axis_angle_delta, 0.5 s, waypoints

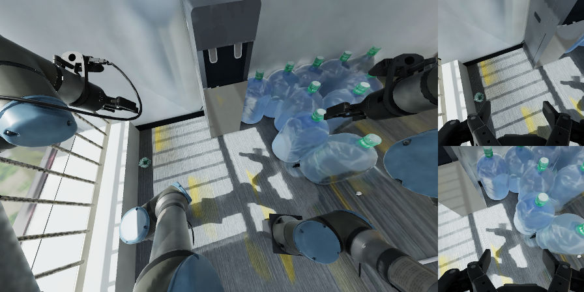R 376 -387 713, 46 -3 -89, -3 -100 1, 87. L 373 379 724, 47 1 -88, -1 -100 -2, 88. Camera 53 -8 1061, 48 7 -87, 7 -100 -4

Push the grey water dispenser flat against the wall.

right position: 0.0 0.1 -0.2; rotation: -0.02 0.90 -0.43 0.4; gripper: 8.8
left position: 0.1 0.0 0.0; rotation: -0.74 0.07 0.67 0.2; gripper: 8.7
